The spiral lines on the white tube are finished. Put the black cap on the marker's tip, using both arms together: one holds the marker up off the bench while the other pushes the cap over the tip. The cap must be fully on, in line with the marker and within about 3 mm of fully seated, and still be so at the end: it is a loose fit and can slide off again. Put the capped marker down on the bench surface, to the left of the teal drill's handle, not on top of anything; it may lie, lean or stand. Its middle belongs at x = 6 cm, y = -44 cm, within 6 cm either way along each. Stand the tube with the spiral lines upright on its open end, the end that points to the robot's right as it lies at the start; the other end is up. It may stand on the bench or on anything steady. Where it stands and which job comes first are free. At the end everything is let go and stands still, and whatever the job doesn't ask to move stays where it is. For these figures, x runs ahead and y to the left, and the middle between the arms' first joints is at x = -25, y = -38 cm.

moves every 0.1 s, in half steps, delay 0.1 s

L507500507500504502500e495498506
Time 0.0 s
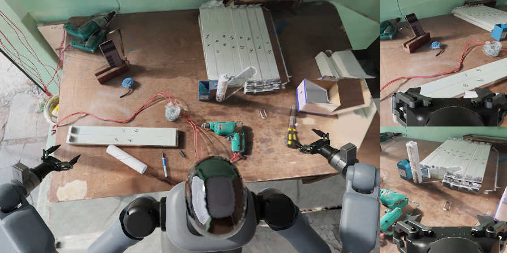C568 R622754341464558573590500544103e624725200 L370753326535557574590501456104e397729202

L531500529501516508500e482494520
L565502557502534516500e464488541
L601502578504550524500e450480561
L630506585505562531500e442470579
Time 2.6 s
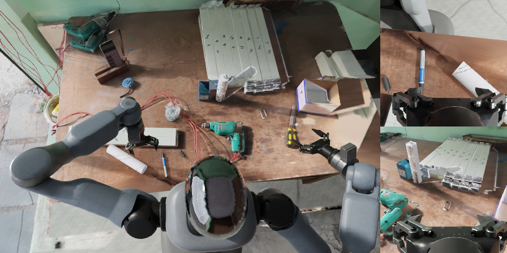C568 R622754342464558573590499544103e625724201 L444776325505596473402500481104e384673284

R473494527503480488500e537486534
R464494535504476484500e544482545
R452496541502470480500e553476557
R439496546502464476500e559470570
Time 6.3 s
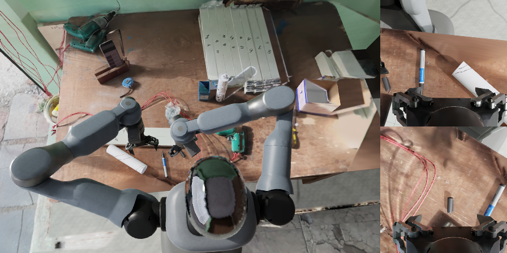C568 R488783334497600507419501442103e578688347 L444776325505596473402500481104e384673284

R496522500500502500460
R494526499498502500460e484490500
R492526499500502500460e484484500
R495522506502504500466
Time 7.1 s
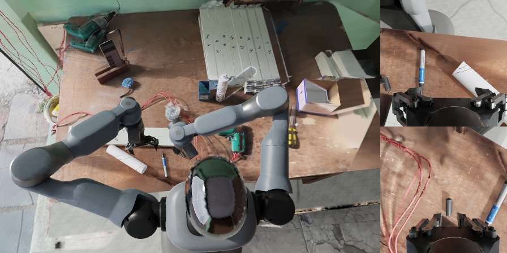C568 R487792334497600508417502444028e574689348 L444776325505596473402500481104e384673284

R498514500
R496516502
R498518500
R498510500
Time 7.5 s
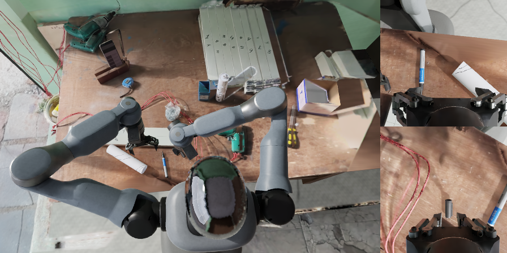C568 R486795335497600508417502444028e574691348 L444776325505596473402500481104e384673284

R498510500
R498510502
R498512500
R498512500
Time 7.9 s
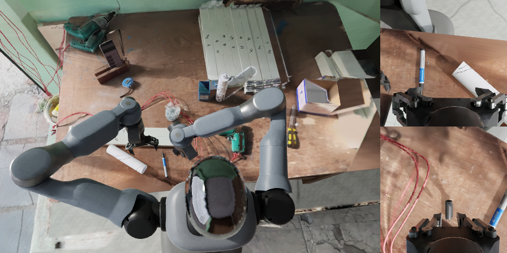C568 R486797335497600508417502444028e573693348 L444776325505596473402500481104e384673284

R498510500
R498508500
R498508502
R498510500e502518502
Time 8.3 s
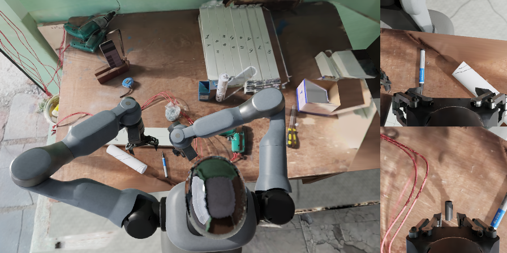C568 R486799335497600508417502444028e573694348 L444776325505596473402500481104e384673284

R498510500e502520502
R498510500
R500506504
R500506502
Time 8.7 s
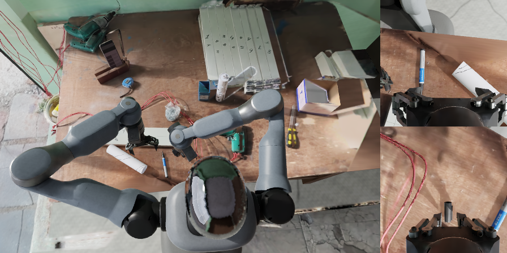C568 R486801335497600508417502444028e573697349 L444776325505596473402500481104e384673284

R500508502
R500510502
R500508500
hold
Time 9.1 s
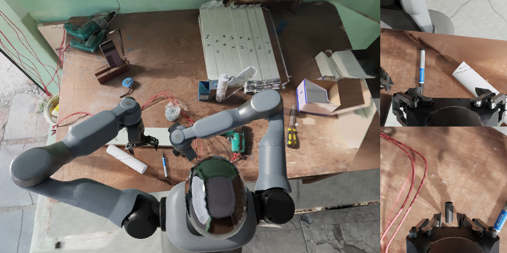C568 R486802335497600508417502444028e573698349 L444776325505596473402500481104e384673284

hold
hold
hold
R498502500498500500471
R500500500498500500472
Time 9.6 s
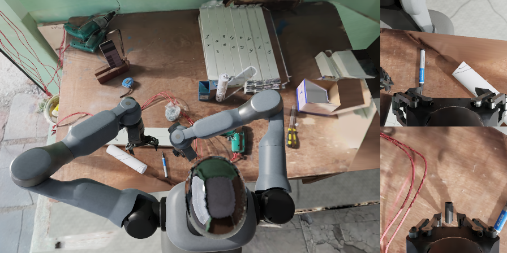C568 R486803335496600507417501444023e573698349 L444776325505596473402500481104e384673284

R502500500500502500482
R502500500500502500485
R502500500500500500485
R502500500500500500485
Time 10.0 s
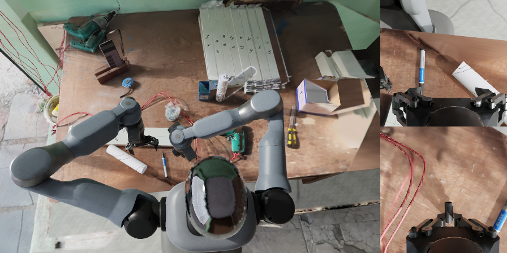C568 R486803335496600507417501444016e573698349 L444776325505596473402500481104e384673284

R498488502500500502490
R496476504498502504490
R491468505497502506490
R491470505499502506490
R485474507497504512490
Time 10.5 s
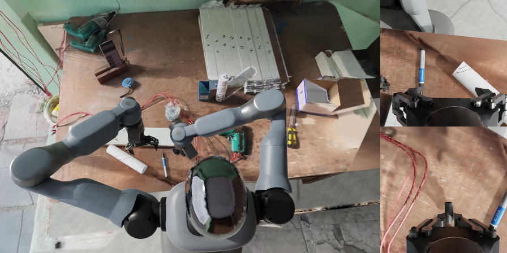C568 R485799336494600506416499445016e576697348 L444776325505596473402500481104e384673284

R479476510494506518490
R480478516494506520490
R483482510494504518490e541524494
R483482510496506518490e539528494
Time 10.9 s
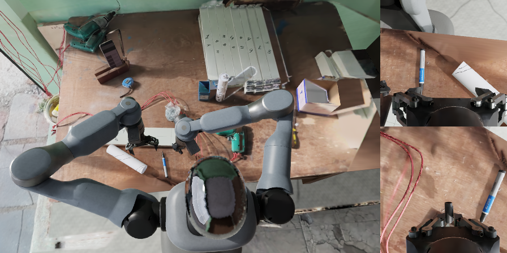C568 R482795338483599503415487449016e583697347 L444776325505596473402500481104e384673284

R477482510494506520490
R477480512494508520490
R481482514494506516490
R481482512496506518490
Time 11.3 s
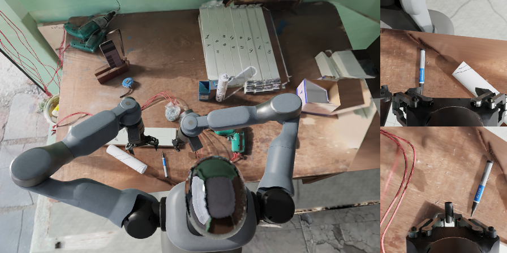C568 R479791340471596499415474453016e590702345 L444776325505596473402500481104e384673284

R478480516496508520490
R481478514494508520490
R481480512496506516490
R483482514496506516490
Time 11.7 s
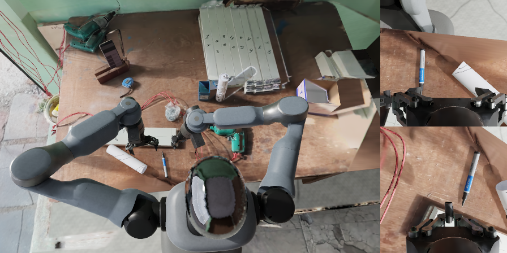C568 R475788343459591498417462458016e596705343 L444776325505596473402500481104e384673284

R479480514496506520490
R480478518496506520490e525500488
R483482512496506518490e519492492
R484482519496506516490
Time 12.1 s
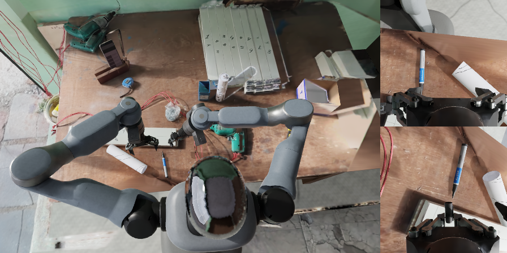C568 R471784345447585497422450463016e601707341 L444776325505596473402500481104e384673284

R482480516496506518490
R480478518496508520490
R484482515496508518490
R483482514496506518490e513492495
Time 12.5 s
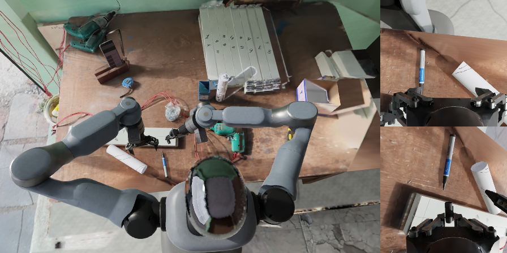C568 R468781348437578497427440468016e605708340 L444776325505596473402500481104e384673284

R480478516498506518490e511488495
R482478520498508518490
R486484515499506514490
R487486513497506514490
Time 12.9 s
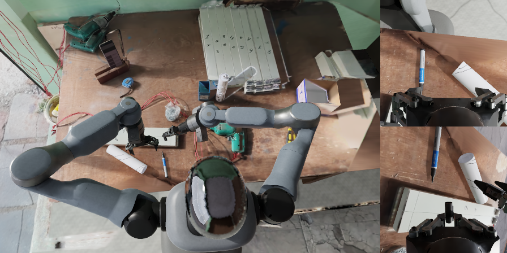C568 R465777351428569498434430473016e607708338 L444776325505596473402500481104e384673284

R482480516498506518490e506490499
R491488513499504510490e502484500
R499496508
R498494504
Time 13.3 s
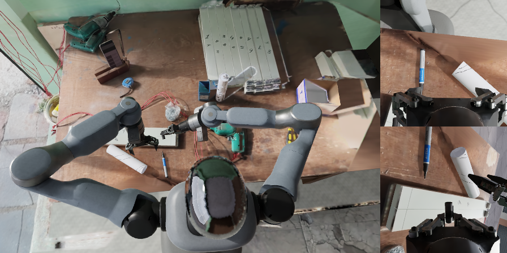C568 R463775353423563499439425476016e609708338 L444776325505596473402500481104e384673284

R498494502
R498494502
R498494502
R498496500
hold
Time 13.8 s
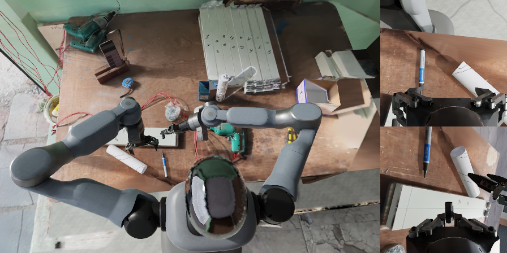C568 R463775353423563499439425476016e609708338 L444776325505596473402500481104e385673285

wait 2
L520512502e512496523
L568536505498498502500e533494572
L608556501e554502608
L597552496498502498500e547510591
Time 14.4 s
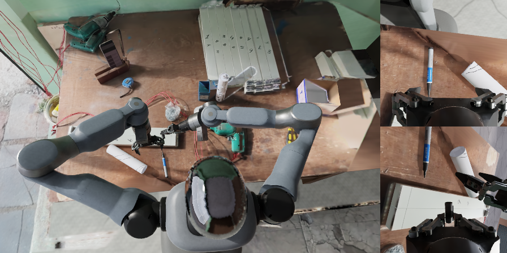C568 R463775353423563499439425475016e609708338 L453781326505596473402499479104e388672292

L547526493e520508540
L510506499
hold
hold
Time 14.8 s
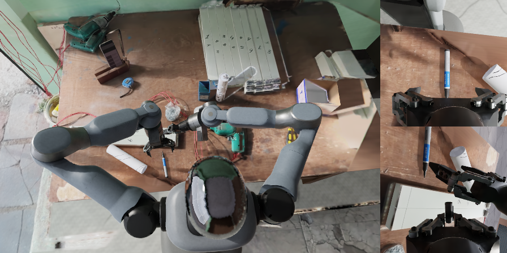C568 R463775353423563499439425475016e609708338 L462786325506596472402500480104e393673302

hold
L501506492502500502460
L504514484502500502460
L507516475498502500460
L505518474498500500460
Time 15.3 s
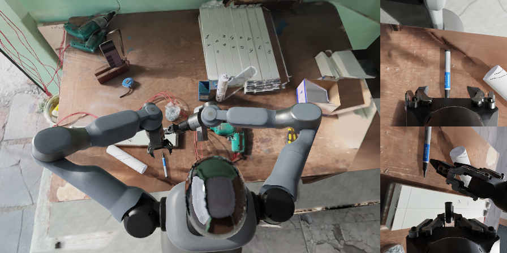C568 R463775353423563499439425475016e609708338 L463787324505596474402500480070e393673302

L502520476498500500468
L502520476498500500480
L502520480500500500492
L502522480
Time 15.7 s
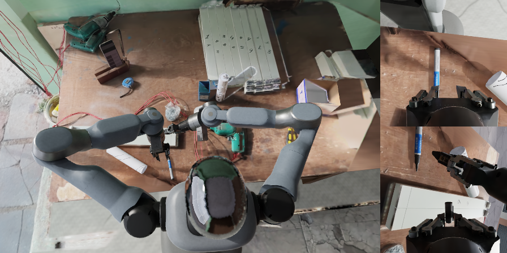C568 R463775353423563499439425475016e609708338 L464791320505596473402499480033e393675302

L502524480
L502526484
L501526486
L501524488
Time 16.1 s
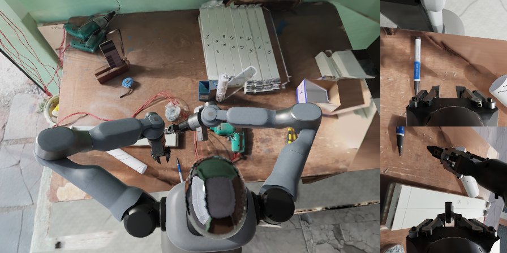C568 R463775353423563499439425475016e609708338 L464796318505596474402500480032e393677303

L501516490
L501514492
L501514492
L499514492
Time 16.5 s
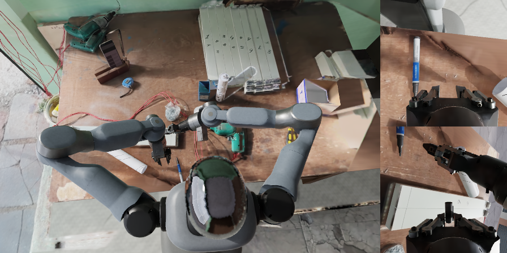C568 R463775353423563499439425475016e609708338 L464799317505596474402500480032e393679305

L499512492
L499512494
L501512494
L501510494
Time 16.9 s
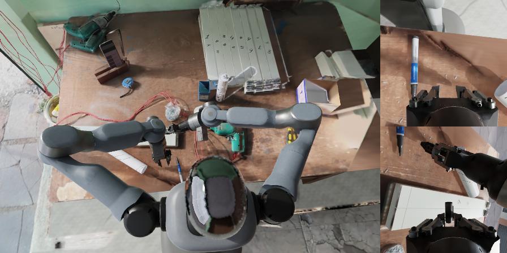C568 R463775353423563499439425475016e609708338 L464801316505596474402500480032e393680305

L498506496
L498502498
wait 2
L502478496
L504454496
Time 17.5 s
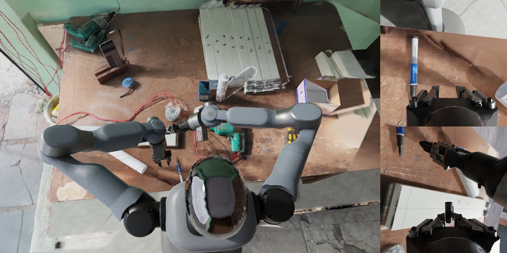C568 R463775353423563499439425475016e609708338 L464802315505596473402499480032e394680306

L523458494500500498500
L539474490
L544488484500498500500
L544496484
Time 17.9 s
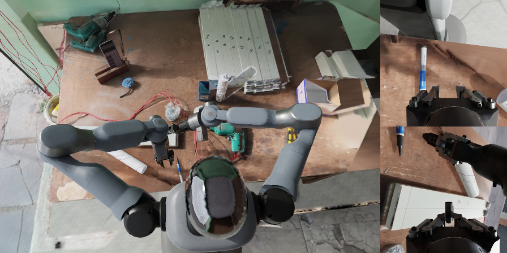C568 R463775353423563499439425475016e609708338 L470795313506596472402500478032e395677306

L544500480
L546498478500498500500
L544500480
L540504482
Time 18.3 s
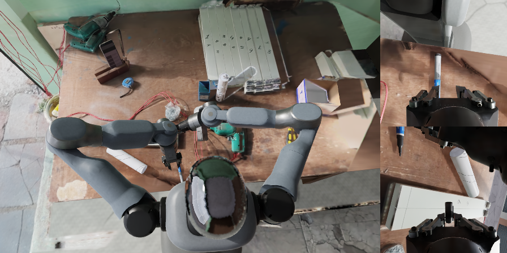C568 R463775353423563499439425475016e609708338 L479795310506596473403499476032e401676312

L525502488
L515510493
L513518495
L508514497
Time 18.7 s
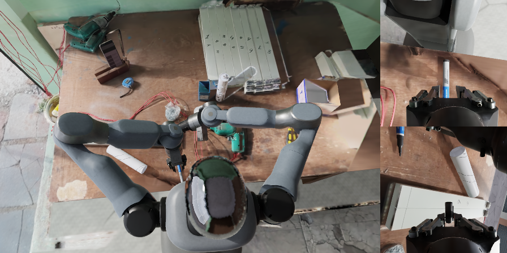C568 R463775353423563499439425475016e609708338 L483797308506596473403500477032e405677317

L502512500
L500514502
L500514500
L500512500
